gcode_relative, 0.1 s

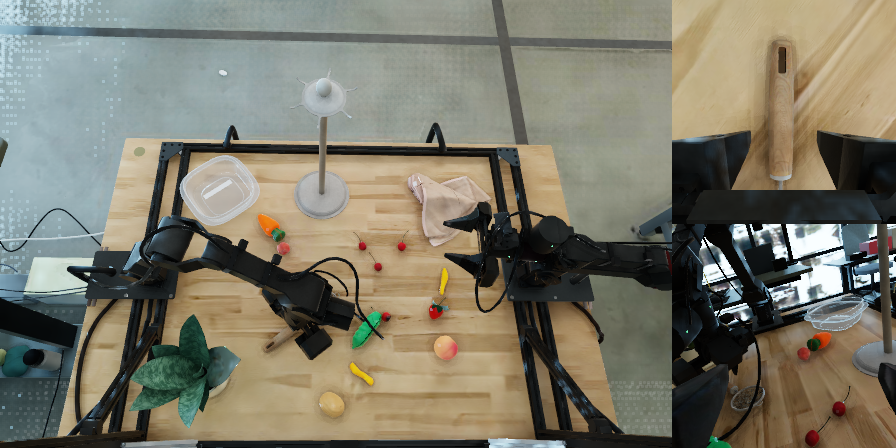R 28 -217 199, 13 99 -5, 96 -13 -24, 80. L -124 120 31, -9 17 -98, 79 61 3, 55. Camera -313 52 1052, 40 -3 -91, 0 -100 3

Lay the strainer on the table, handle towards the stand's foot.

T2 G91 G1 X-0.2 Y-0.2 Z-1.9 A0.0 B0.0 C0.0 S55.6
